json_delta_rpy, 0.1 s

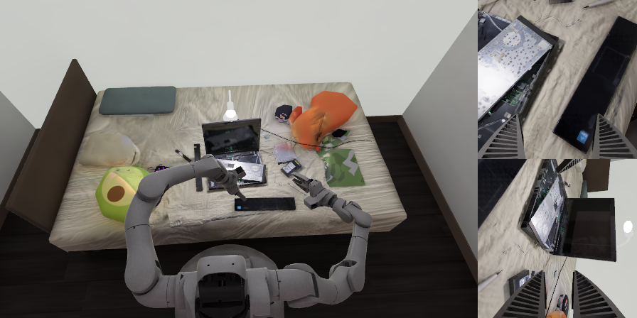R 579 -373 156, 77 55 -34, 27 20 94, 39. L 549 -75 85, 17 -31 -94, -87 -49 0, 106. Camera -137 -35 1422, 56 -3 -83, -5 -100 0

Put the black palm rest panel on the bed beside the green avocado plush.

{"left": {"position": {"x": -3.3, "y": -10.2, "z": -2.5}, "rotation": {"roll": 0.1, "pitch": -0.2, "yaw": -2.7}, "grip": 0.90}}
